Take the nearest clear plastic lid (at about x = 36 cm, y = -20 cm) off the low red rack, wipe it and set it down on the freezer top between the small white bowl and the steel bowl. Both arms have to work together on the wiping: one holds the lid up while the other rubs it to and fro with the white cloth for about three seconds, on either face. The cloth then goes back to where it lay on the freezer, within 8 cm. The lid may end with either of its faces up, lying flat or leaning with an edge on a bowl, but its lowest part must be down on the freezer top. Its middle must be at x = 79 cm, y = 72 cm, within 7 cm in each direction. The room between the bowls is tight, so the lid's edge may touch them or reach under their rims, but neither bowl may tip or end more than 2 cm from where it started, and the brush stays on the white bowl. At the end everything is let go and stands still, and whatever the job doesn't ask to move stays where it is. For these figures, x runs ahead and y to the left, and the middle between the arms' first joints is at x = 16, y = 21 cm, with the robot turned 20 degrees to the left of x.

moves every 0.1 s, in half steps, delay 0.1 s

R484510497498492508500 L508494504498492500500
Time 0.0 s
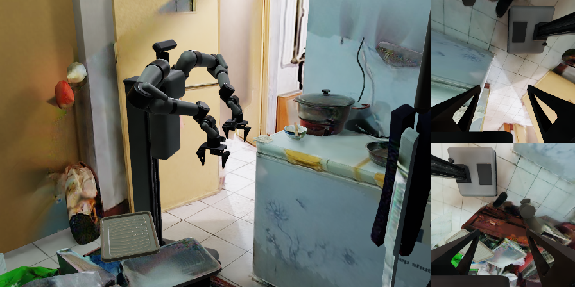C520 R494679664498600502594503465089e426591630 L523678746496600500407496535089e497591817

R468522500495482516500 L518486509498484498500
R446536497493472528500 L535474520496470496500
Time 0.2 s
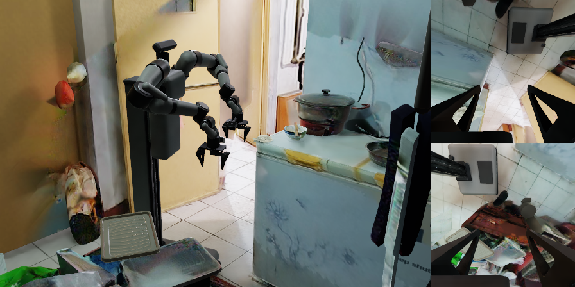C520 R490682663492600499595507469089e427591631 L525676747496600499405496530089e497590818

R440540497492466534500 L539468524494460498500
R434544493490462538494e532492510 L548462532494452496500e488468507
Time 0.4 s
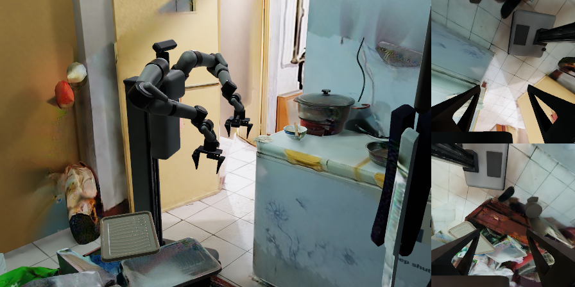C520 R483686663480598495596518480089e428590631 L529672749497600496401498517089e496589819

R432546493490460538494e537498512 L548462534492450496500e488466503
R434546493490458538493 L562458541494446494500
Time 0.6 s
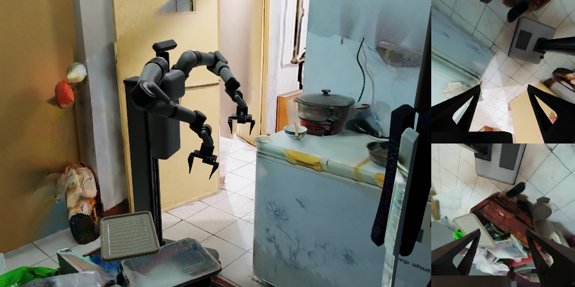C520 R475691662467594488594532492083e431590632 L531670752496600493400496500089e495586819

R436544493490458538500 L570456540494446492500
R428548494490460540495 L562474543494446496500
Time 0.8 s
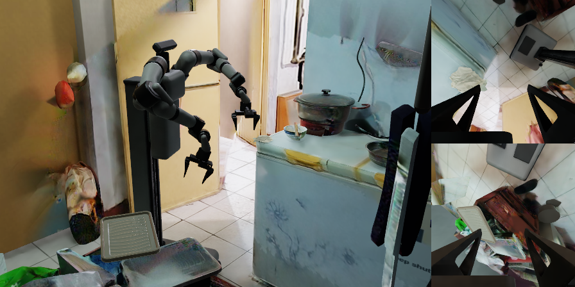C520 R468696660457588479590544504080e435592633 L539664755502599490402500481089e494585820

R430548494490460540500 L560484545494446498500
R432550495490460538495 L564488549494444496500
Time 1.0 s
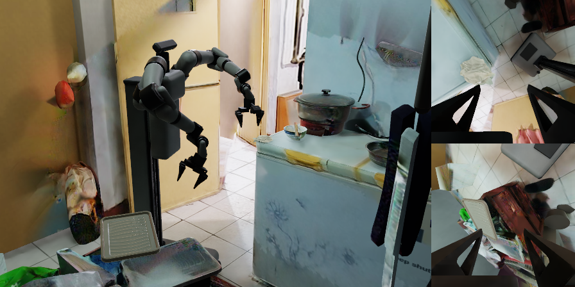C520 R461700659449581469582556513077e439595634 L545662759504599488407499463089e494584820

R430552496490458540500e571536526 L566488547494446496500e502492494
R426552498492458542500e574544534 L556510541496456498500e506500492
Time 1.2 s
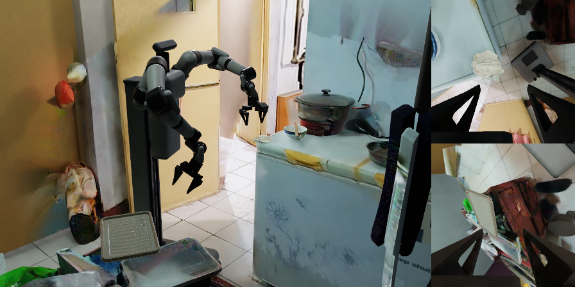C520 R452706658443572459570568521074e445599636 L550661764507599488416499445089e494584820

R432548499492458540500 L553522529496464496500
R442546497490460536495 L528532503496482496500
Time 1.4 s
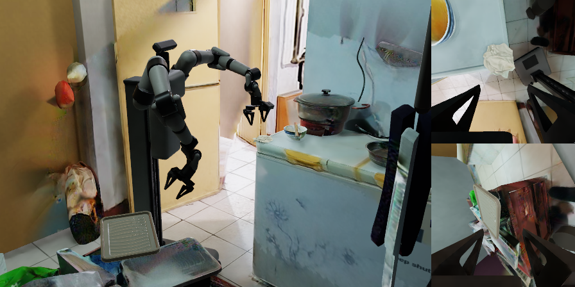C520 R446710656441562448557577527074e451604639 L556663768510599488424500435089e495584820

R430548500492460540495 L510540502498494498500
R442540503494468534495 L500528498
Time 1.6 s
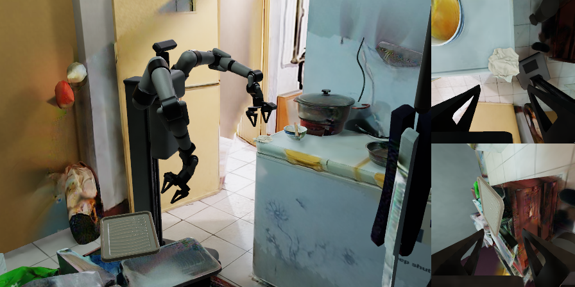C520 R438715655440551438542586531069e455610642 L557666768511599487426499433089e496586819

R460532504495476524500e532552536 L502514500
R482518505497486512500e523526523 L504502498
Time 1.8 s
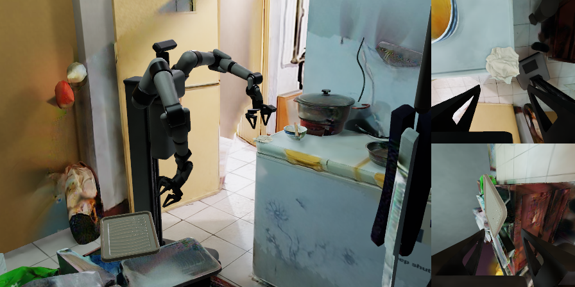C520 R434718655442545432531589532068e458615645 L556667768510599487426499433089e496586819

R498508508502496504500 L506502498
R504502508 L506502500
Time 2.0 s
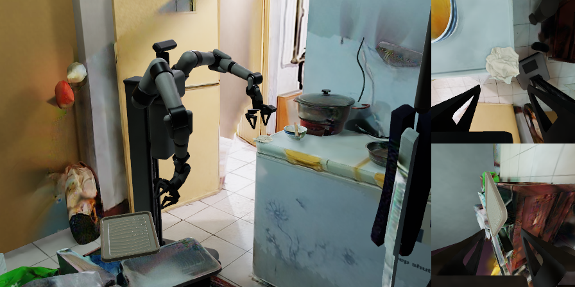C520 R433719656443543431529590533068e459617646 L556667768510599487426499433089e496586819

R502502504 L506502500
L504502500
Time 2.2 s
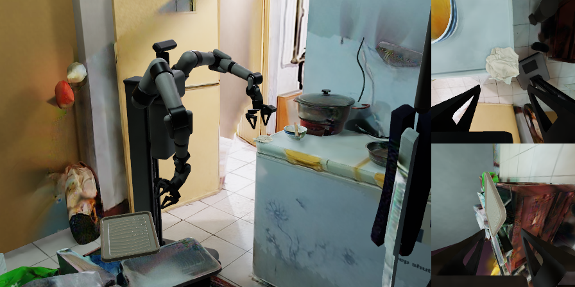C520 R433719656443544431529590533068e459617646 L556667768511599487426499433089e496586819

hold
hold
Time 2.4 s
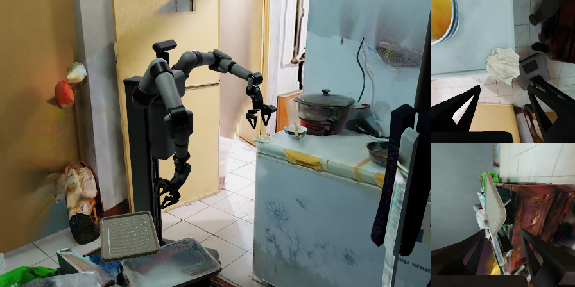C520 R433719656443544431529590533068e459617646 L557667767511598487426499433089e496587819

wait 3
R492506492496500502500 L503508484
R485512483494498506500 L504516466500498500500
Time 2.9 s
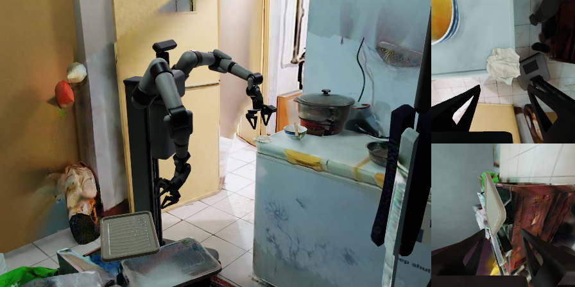C520 R433719655442543431529590532068e459618646 L558668767512598488426501433089e497588819

R469520472488498509500 L503528440500496502500
R456526466485498513500 L502534426500496504500
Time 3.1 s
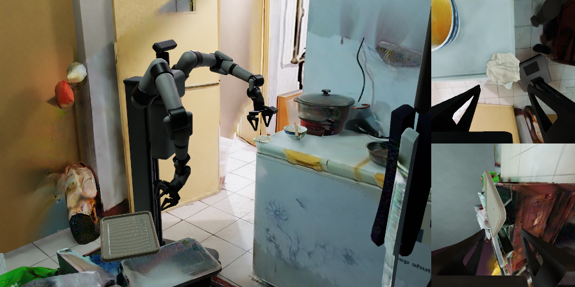C520 R431721653441540429527592530068e459620647 L559670762514598488428501431089e500591816

R452524462487498513500 L497544440
R458520464492498510500 L494550460498500504500e521520471
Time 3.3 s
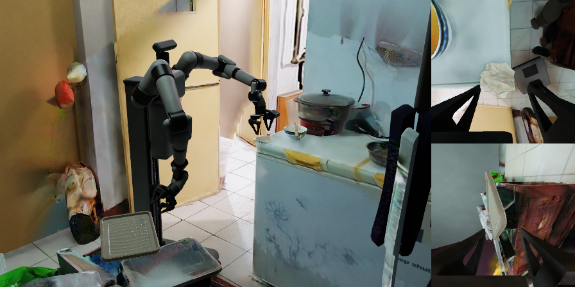C520 R427724649440534428523594525068e458623648 L559674755512598487428500431089e503595813

R464518464496498506494 L497544486e511504481
R466518462498498502494 L502526498
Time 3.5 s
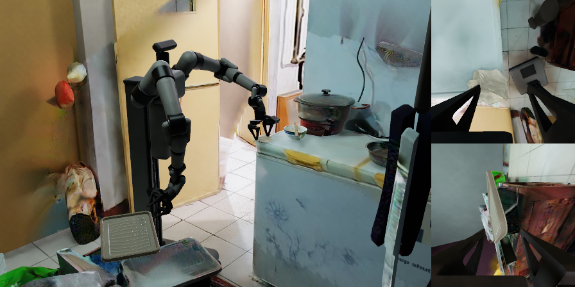C520 R424726646440531427521595524065e456625648 L558680754511599488428499430089e505596811

R468514466500500502494 L514510493
R471510471 L517508487
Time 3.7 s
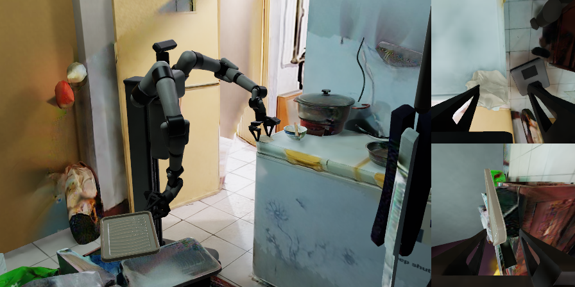C520 R421728642439531427520595523061e455626647 L561680754513598488429501430089e506597809

R485504483500498500460e477504487 L523506481
R492500492498498500460e479504489 L525504479e520498467
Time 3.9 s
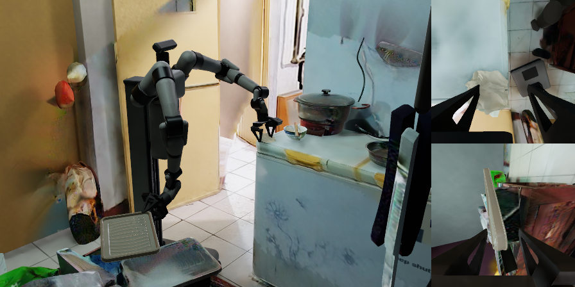C520 R420729640440532426521595524045e453626646 L564680752513598488429501430089e507597807

R492496500498500502460 L525504479e518494467
R492498504500500502475 L525500479
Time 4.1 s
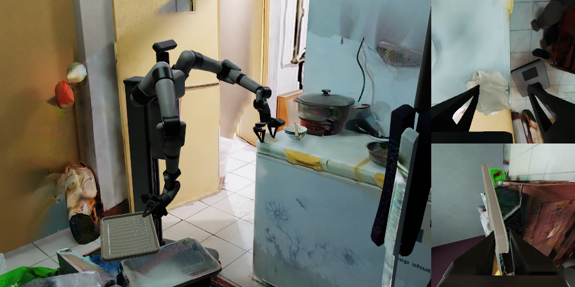C520 R419728638439529426520596521019e452626645 L567680751512599488429500430089e509598805

R498502508504500500481 L513486485
R498502508502500500482 L499474490
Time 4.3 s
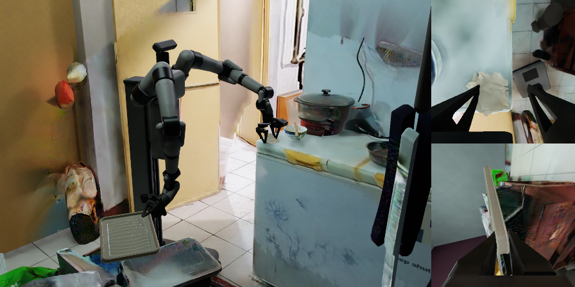C520 R419728638439529426520596521019e452626645 L569680750512598488429500430089e510597803

R500504508504498500482 L491462522
R500504508 L488456545
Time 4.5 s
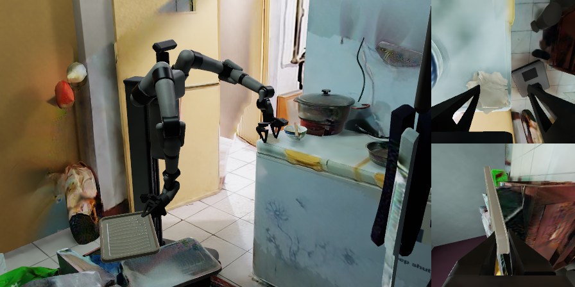C520 R418728638439529426520596521019e452626645 L568678749511598487428499431089e509596804

R500504508e488504493 L486464573
R500502506e486504493 L484476581e460452542
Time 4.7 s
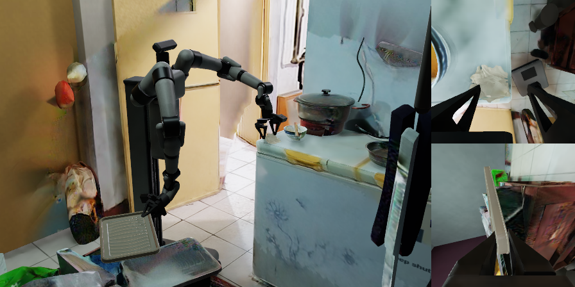C520 R418727639439529426520596521019e451626645 L566674756511598487428499430089e506592807

R502488504 L485500553e475472525
R504474502 L497514524
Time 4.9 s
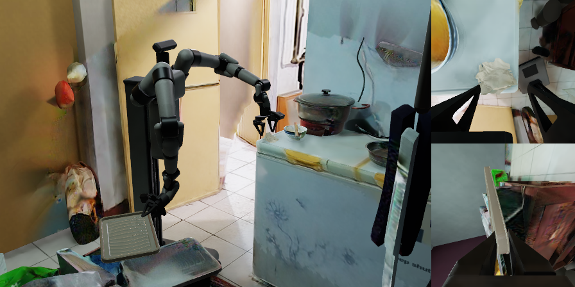C520 R418727639440530426520595522019e450625644 L565674764511599488429499430089e504589810

R510448495 L498512500
R517426483 L494506498
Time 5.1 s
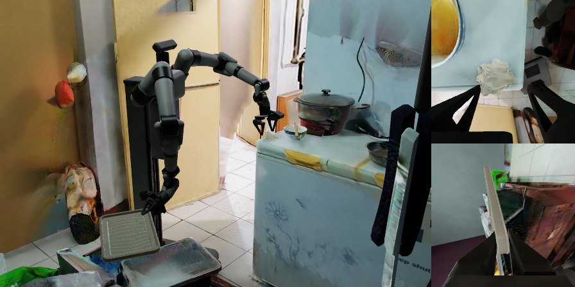C520 R418724641440532427520595526019e450622643 L566675764512599488429500430089e503589811

R526404465494500500490 L494502496
R534394454490500499490 L496500496
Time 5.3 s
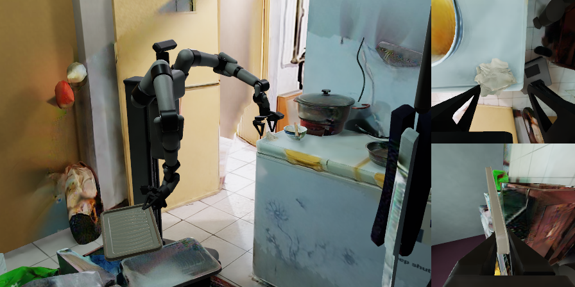C520 R420716641440534427519594528017e450614641 L565675764512599488429500430089e503589811

R545396442490500498484 L496500496
R555404441492498498486 L496500496
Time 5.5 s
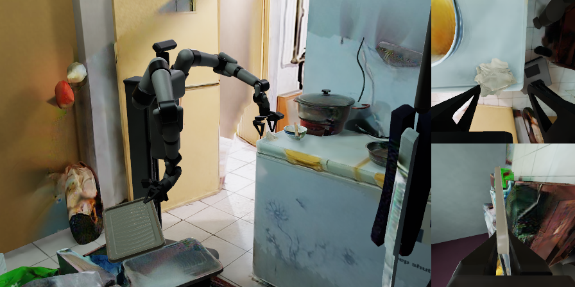C520 R424706637442533426518594528014e450605639 L565675764512599488429500430089e503589811

R553412439490498498487 L496500498
R547420440490498498487
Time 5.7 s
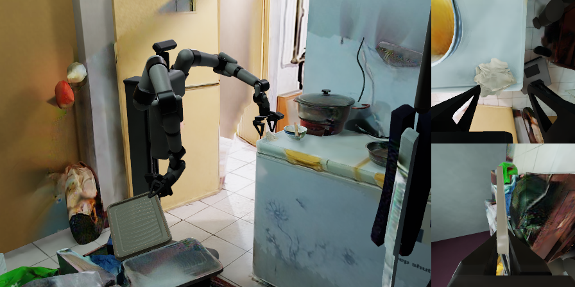C520 R430699633443533425518594528014e449596639 L565675764512599487429499430089e503589811

R532438454490500498490
R524452463492502498490
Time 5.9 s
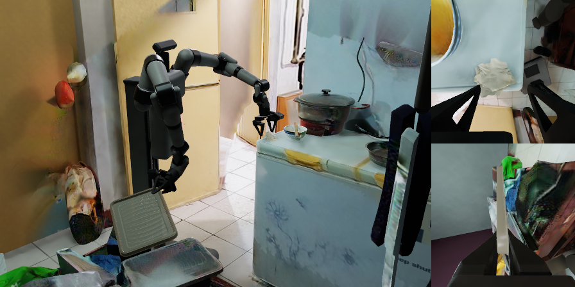C520 R434693629445533424519594527014e448590639 L565676764511599487429499430089e503589811

R509470474492502500490
R503482482492502500490
